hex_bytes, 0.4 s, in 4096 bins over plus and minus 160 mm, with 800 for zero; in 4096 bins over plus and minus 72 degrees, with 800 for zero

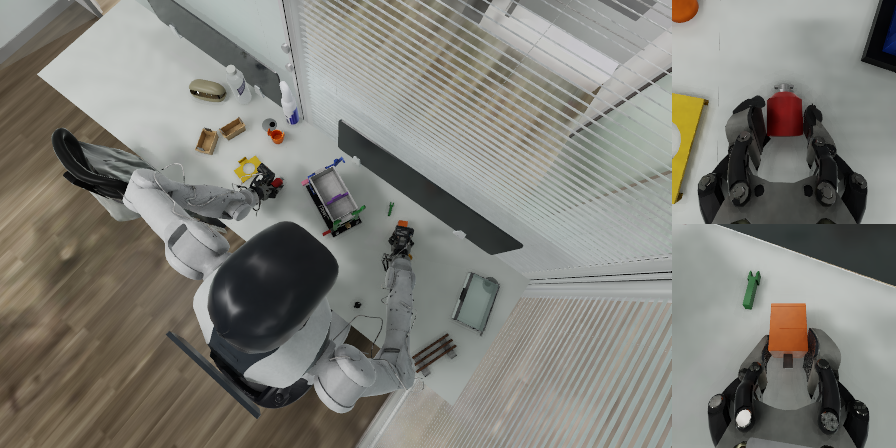R 286 1287 259, 16 46 87, 98 0 -18, 39. L -254 1290 469, 51 62 60, 76 -1 -65, 41. Camera 1312, 1 98 22, 100 -1 0

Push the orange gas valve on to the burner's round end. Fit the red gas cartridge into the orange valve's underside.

8A47F67B080180E802FFF875802798800800800FFF
